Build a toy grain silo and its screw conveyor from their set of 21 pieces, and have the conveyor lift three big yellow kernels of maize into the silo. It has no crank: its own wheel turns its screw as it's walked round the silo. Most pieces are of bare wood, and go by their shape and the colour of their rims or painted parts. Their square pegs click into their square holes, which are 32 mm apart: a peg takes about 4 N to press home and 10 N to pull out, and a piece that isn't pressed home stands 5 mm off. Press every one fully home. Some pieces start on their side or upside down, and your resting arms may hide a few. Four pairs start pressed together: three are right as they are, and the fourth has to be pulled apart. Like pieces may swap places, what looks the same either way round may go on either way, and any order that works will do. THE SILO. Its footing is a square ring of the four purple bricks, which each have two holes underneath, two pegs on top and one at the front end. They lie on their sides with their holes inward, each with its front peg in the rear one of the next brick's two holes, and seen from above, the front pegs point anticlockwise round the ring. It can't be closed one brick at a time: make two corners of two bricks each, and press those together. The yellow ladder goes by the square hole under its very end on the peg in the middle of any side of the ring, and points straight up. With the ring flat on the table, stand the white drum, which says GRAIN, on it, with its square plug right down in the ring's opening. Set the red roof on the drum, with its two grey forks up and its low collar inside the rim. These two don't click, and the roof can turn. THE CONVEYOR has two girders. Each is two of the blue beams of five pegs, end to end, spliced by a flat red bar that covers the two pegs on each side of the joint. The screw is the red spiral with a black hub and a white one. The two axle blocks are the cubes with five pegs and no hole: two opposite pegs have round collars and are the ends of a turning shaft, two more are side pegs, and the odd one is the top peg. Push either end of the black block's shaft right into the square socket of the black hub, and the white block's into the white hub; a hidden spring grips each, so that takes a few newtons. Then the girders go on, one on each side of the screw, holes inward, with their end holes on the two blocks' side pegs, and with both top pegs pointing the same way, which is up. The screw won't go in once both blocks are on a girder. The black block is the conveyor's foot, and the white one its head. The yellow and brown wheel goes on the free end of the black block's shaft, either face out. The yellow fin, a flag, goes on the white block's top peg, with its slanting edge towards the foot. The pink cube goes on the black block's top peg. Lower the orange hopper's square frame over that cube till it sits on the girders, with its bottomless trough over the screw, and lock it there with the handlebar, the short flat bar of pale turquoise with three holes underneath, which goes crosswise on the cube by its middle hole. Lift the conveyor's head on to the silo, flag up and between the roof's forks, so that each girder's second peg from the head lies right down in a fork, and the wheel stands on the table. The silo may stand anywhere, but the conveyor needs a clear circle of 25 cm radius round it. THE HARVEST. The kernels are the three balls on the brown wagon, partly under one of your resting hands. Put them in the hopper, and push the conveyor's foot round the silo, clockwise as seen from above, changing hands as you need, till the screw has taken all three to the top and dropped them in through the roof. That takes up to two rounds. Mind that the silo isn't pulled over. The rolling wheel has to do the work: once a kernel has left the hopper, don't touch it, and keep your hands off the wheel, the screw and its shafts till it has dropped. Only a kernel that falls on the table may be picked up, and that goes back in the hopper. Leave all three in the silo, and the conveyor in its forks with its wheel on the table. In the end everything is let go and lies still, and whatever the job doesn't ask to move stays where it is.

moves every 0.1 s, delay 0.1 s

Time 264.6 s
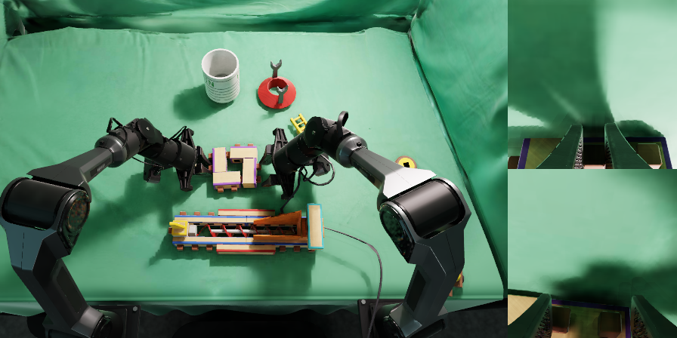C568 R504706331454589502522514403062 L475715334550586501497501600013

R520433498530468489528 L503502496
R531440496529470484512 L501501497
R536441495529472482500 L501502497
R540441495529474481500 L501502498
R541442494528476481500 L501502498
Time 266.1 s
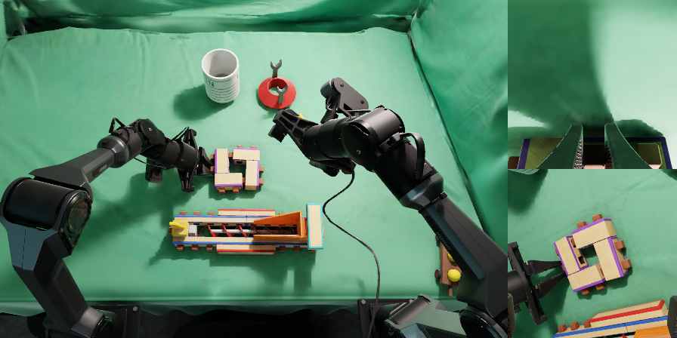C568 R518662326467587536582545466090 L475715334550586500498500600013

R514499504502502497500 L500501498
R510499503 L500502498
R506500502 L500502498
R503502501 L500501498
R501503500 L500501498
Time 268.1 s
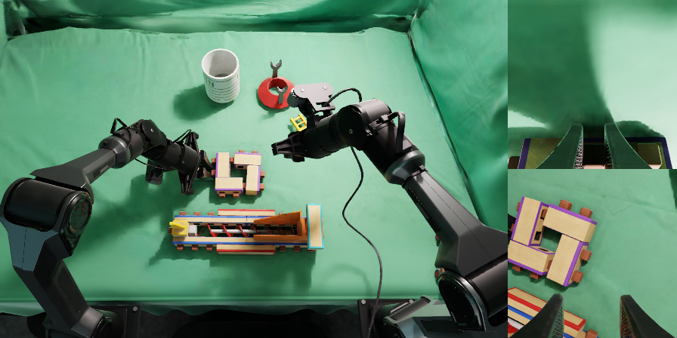C568 R520679330466592521587522544032 L476715332550587497503502600012

R492530507508459498500 L499499505500496499490
R492529507509459499500 L499499505500496499490
R492529507510460500500 L498499505500497500490
R492528507511460501500 L498499504
R492528507512461503500 L498499504
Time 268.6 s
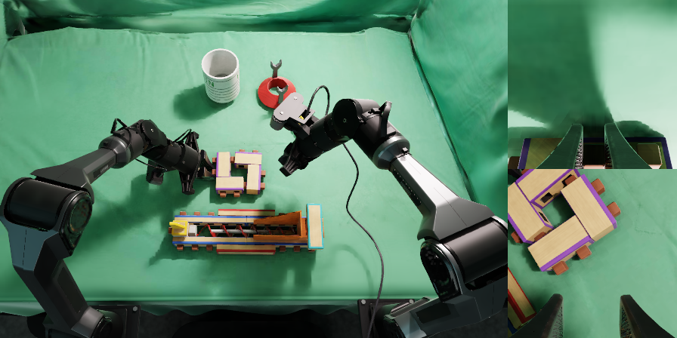C568 R519689332459591512552513584032 L476715332550586497502502600012

R492528506513461504500 L498499503
R491528506512466504500 L498499503
R489528506511471504500 L498499503
R488526504506483504500 L498499503
R487524503503492503500 L498499503
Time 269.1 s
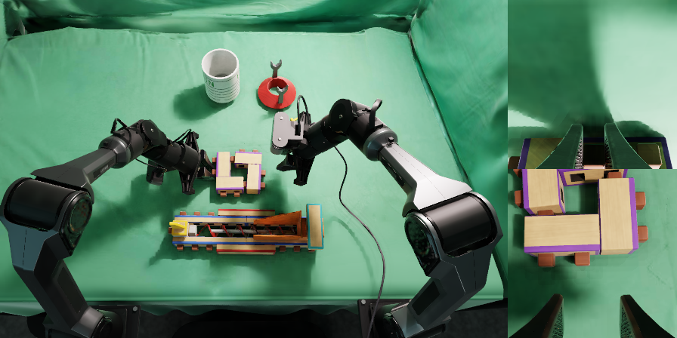C568 R516702335451587503501497600032 L476715332550586497501502600012

R490516501 L498499503
R492509500 L498499503
R493504499 L499499503
R494502498 L499499502
R495503498498501502500 L499499502
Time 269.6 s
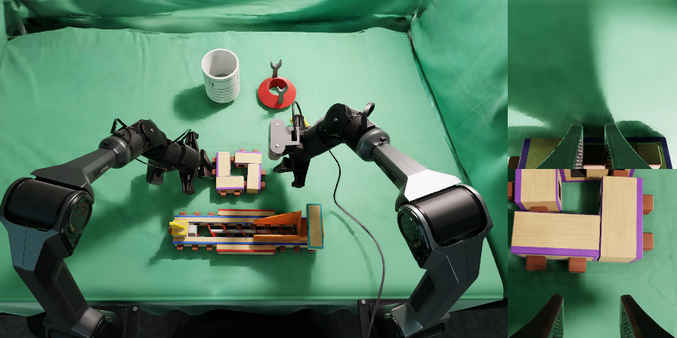C568 R515705336450587504500495600032 L476715332550586497500503600012

R495503498498501502500 L500499502
R496502499
R498501499
hold
hold
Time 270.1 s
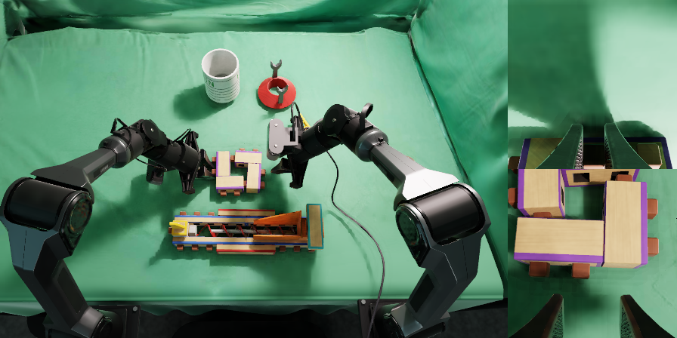C568 R513706336449586503501497600032 L476715332550587498500502600012

hold
R494513496499501500500
R489525493499503500500
R486529494
R487526498
R492514502
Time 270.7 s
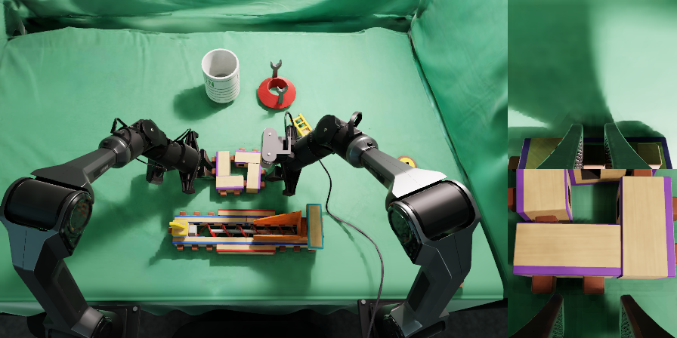C568 R509714333449586503503498600032 L476715332550587498500502600012

R496506502
R499501502
hold
hold
hold
R500500501501500500468
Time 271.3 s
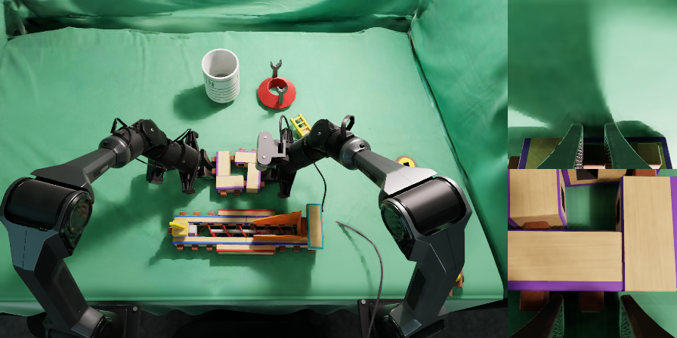C568 R508715334449586504504497600032 L476715332550587498500502600012

R500500501501500500468
R500500500500500500484
R500500499500500500488
R500500499500500500488
R501500500500500500488
R501483499
R501466499
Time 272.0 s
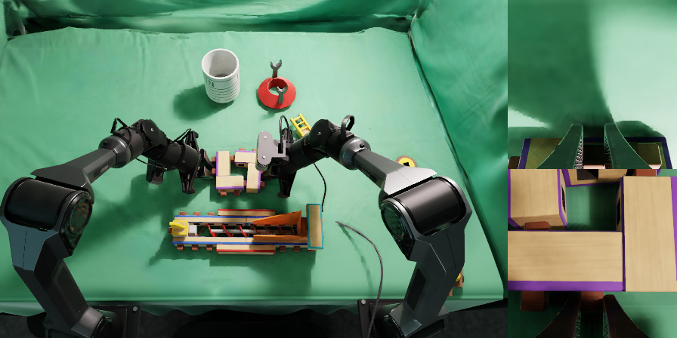C568 R508715334449586504503497600013 L476715332550587498500502600012

R505477500500497500490
R509494501501493500490
R507511502501493500490 L500500498
R502518503501496500490 L500500498
R499512501 L500500498
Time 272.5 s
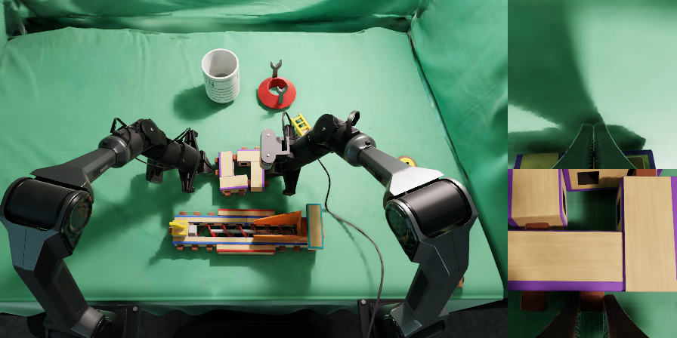C568 R510714334450586501498497600013 L476715333550587499500501600000

R499505502
hold
hold
hold
L497485499505505500540
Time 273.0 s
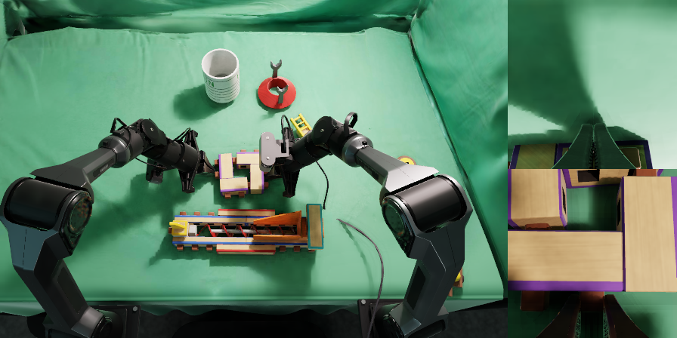C568 R510715333449586501497497600013 L476715333550587499500501600000

L493470500511510501540
L486448498519517504540
L482431494524521505540
L476424489527524508540
L473423486528524510528
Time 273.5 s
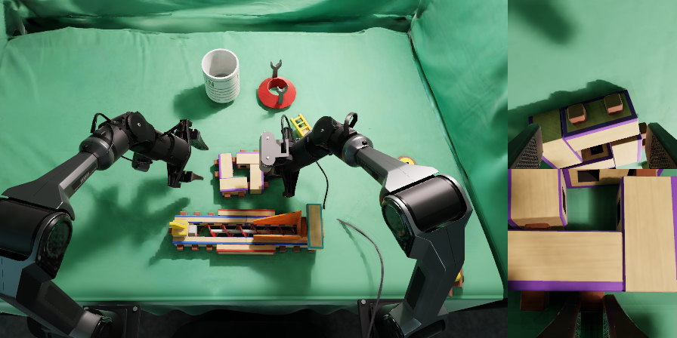C568 R510715334449586501497497600013 L471700334545589509517481597071

L469428483528522512511
L468432482527520513500
L471443482523515512500
L474453483519512511500
L481466487513508508500
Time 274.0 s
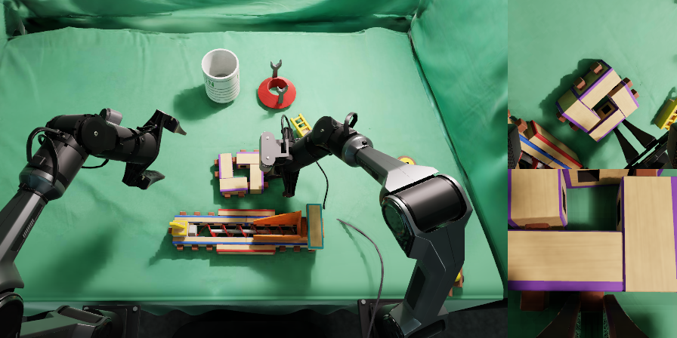C568 R510715334449586501497497600013 L458673328534589530547456576090

L487475491510506506500
L494484494506504503500
L497489496504503501500
L500491497
L500492497
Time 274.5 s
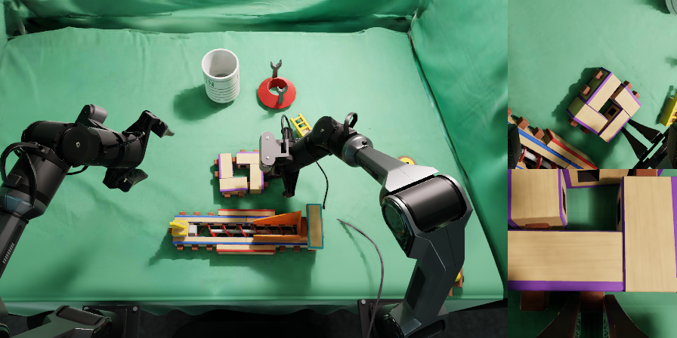C568 R510716334449586501497497600013 L454667326530588536555453569090

L501492497
L501492497
L501494498
L501495499
L501497500
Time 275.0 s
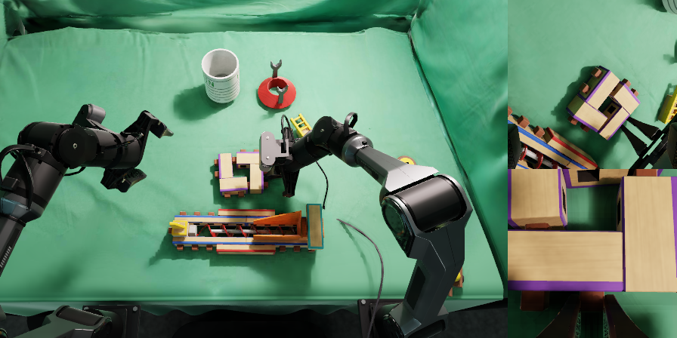C568 R510716334449586501497497600013 L454666325530588537556453568090

hold
hold
hold
hold
R501486500 L506510503494495496460
R503473500 L511520506489491493460
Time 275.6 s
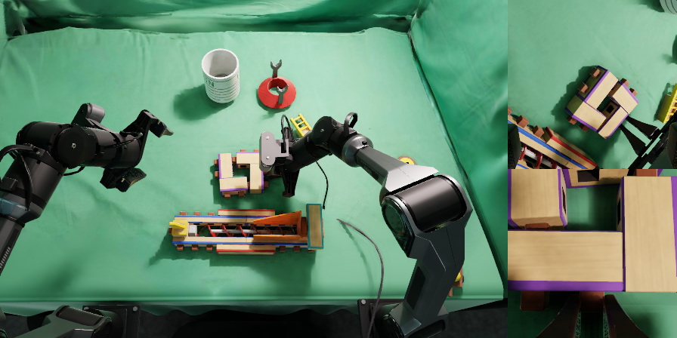C568 R510716334449586501497497600013 L454665325530588537556452568082

R503482501 L519534509480485488460
R501493501 L523545512475480485476
R497503501 L524550512472475485489
R494509501502498501490 L523553512471473486500
R494506500 L521554509471472488500
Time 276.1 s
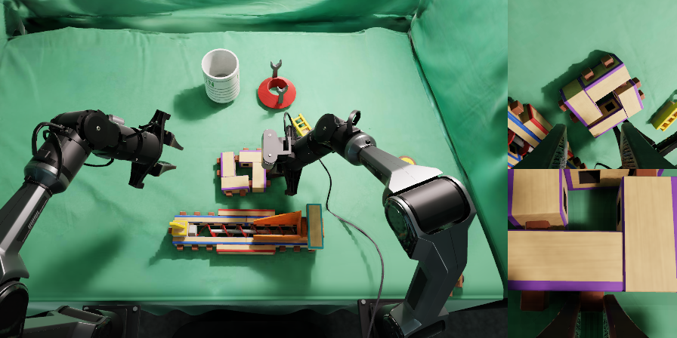C568 R511715334450587501498498600013 L462679328540590519532467589032

R495501500 L519554507471472489500
R496500499 L517551505475475491500
R496500498 L515548503478478493500
R496500498 L513539502486485496500
R496500498 L511532501492491499500
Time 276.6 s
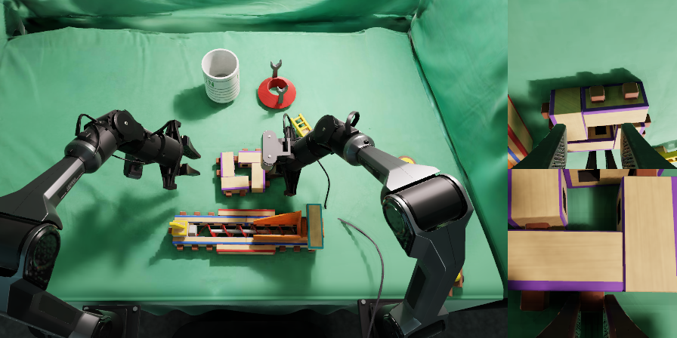C568 R511715334449586501498498600013 L470700330550587503496499600032

R497500499 L508521499496496500500
R498500499 L505513497498498500500
R498500498 L503509496
R499500498 L502508496
L501507496
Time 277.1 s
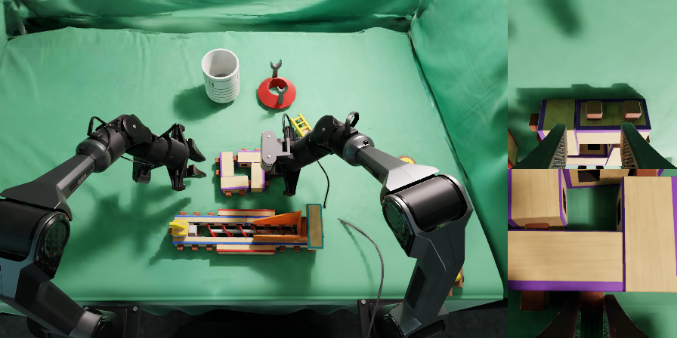C568 R510716334449586502498497600013 L472703331550586503493501600032

L501507496
L501506497
L501504498
L500502499
hold
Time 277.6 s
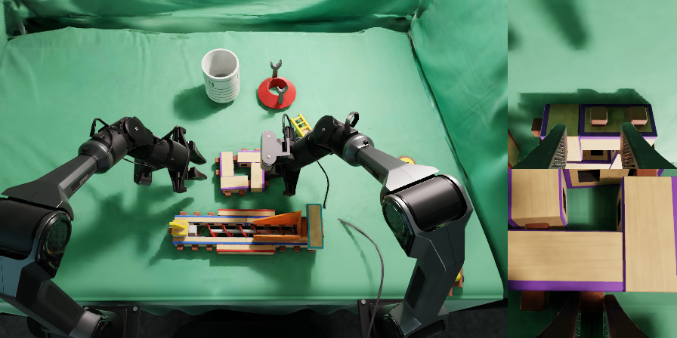C568 R510716334449586502498497600013 L472705330550587502492502600032

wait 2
L508512503
L517523505
L519527505500501500500
L517524504
L510513504
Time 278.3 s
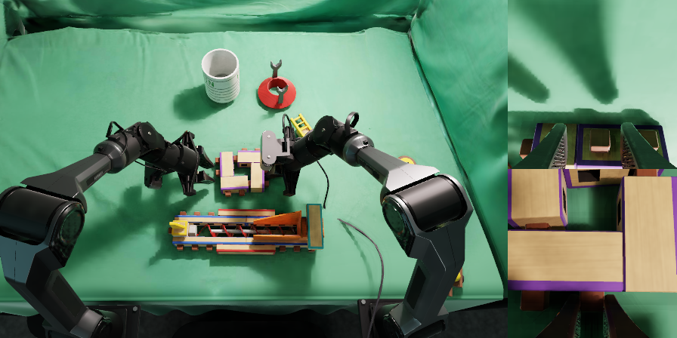C568 R510716334449586502498497600013 L477713330550587500492504600032

L505504504
L502499504
L501498503
L501498502
L501498502
